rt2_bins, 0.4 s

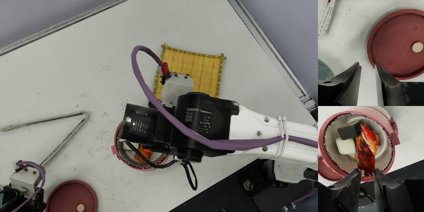R 225 -37 216, 32 0 -95, -58 -79 -19, 18. L 243 309 75, 30 -31 -90, -70 -71 1, 22. Camera 158 2 775, 23 -14 -96, -48 -88 1

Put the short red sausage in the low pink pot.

0 126 130 101 103 149 116 221 128 128 128 128 128 128 193
